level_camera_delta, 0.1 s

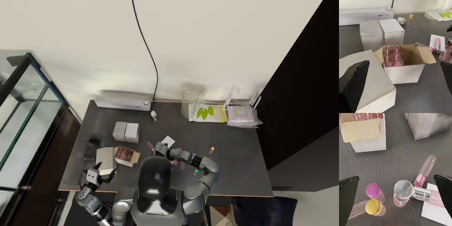R -72 997 394, -77 57 28, 36 3 93, 82. L -309 923 289, 39 25 89, 92 -4 -39, 82. Camera 1103, 1 83 56, 100 -1 0

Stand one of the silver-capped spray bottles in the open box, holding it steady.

R499497505503501499500
